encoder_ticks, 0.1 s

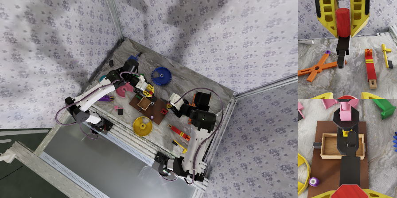R joints 16 105 122 -87 -43 -63, 329 -89 306, 4 72 -69, 100 -7 0, 17. L joints -19 96 88 -34 70 43, 330 33 313, -4 -97 -23, -100 5 -4, 19. Camera 168 -44 942, 20 11 -97, 50 -87 0
2229,3248,3433,1063,1557,1334,17,1830,3143,3050,1663,2848,2538,19

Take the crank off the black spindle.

2222,3230,3434,1049,1564,1330,0,1837,3140,3045,1644,2836,2534,0
